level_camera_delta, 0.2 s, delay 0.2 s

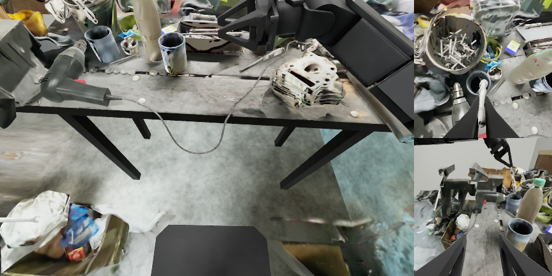R 33 205 370, -99 14 1, 1 -1 100, 40. L -329 163 490, 20 74 65, 96 -1 -28, 7. Base. Camera 394, 0 87 50, 100 0 0

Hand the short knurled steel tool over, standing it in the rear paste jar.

R501500500500500500501 L488513506498495503493
